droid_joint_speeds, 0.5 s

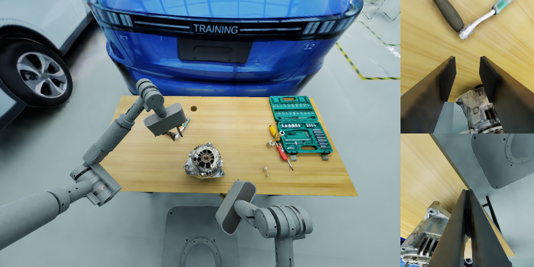R joints 107 -114 -111 -125 -24 101 128, 328 -95 86, 19 11 -98, -82 57 -9, 0. L joints -154 -94 135 -94 -29 111 -82, 602 121 99, -6 -17 -98, 46 -88 12, 36. Base. Head 0 63. Camera 305 0 710, 45 1 -89, 1 -100 0

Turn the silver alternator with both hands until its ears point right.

[0.00, 0.00, 0.00, 0.00, 0.00, 0.00, 0.00, 1.00, -0.05, 0.00, 0.11, -0.09, -0.15, 0.02, 0.50, 0.59, 0.000, 0.000, 0.000, 0.00, 0.00]
